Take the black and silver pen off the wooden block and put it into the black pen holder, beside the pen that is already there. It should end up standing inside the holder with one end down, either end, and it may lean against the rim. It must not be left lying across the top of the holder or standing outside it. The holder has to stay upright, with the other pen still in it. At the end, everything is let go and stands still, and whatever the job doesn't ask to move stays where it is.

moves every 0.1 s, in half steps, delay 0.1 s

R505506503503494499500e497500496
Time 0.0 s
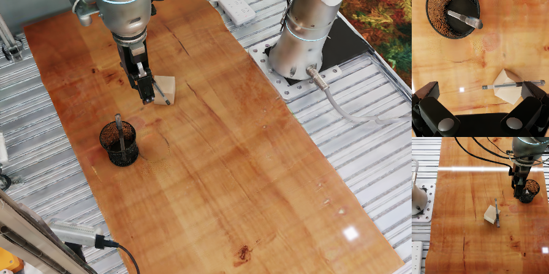C562 R463708387499600497546498411093e557557445

R520524509513478498500e489502487
R539548520527454497500e477506476
R558570528539434492500e467510461
R572580531548418488500e460514448
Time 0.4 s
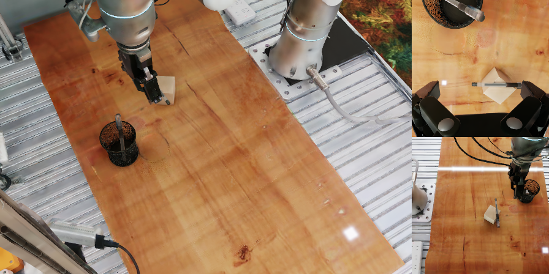C562 R466712390498600509565509424092e555558442

R571580533554406485500e460516436
R565572532557400484500e461520430
R554562526560400483500e468522427
R545552518557402484500e472524427
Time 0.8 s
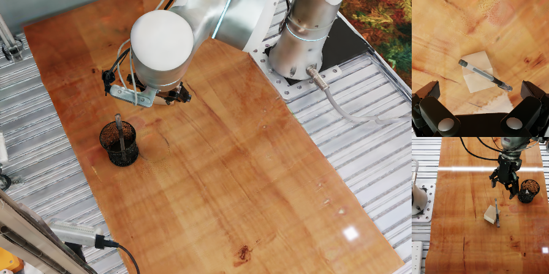C562 R474723397487590542597520486092e548561431

R534544505553410484500e479524431
R530534500545426486500e486522439
R524526495535444490500e491518451
R516516495522464494500e494512469
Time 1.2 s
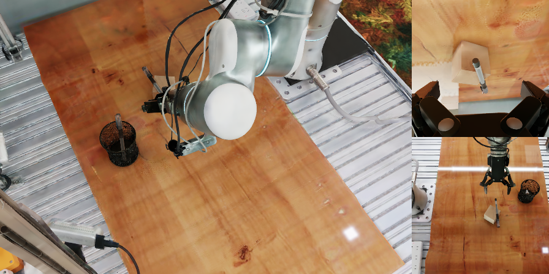C562 R478729397467576556590507543092e544565420

R512510500509484496500e497506485
R505504503
hold
hold
